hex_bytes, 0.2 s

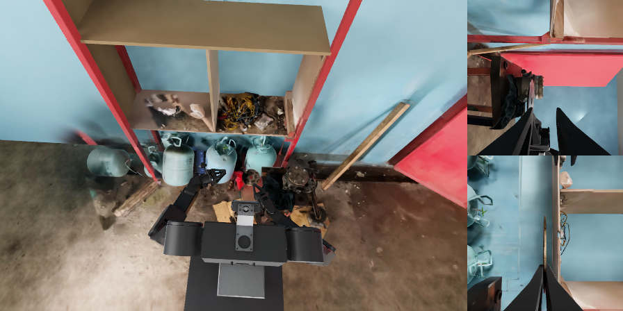R 140 1278 521, -47 0 88, 0 -100 0, 3. L -32 1245 587, 90 0 43, 0 -100 1, 24. Camera 1389, 2 87 49, 100 -2 0

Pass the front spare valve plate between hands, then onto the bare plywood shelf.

86E7F7A627FE8FB805FFF800800800800800800BF9
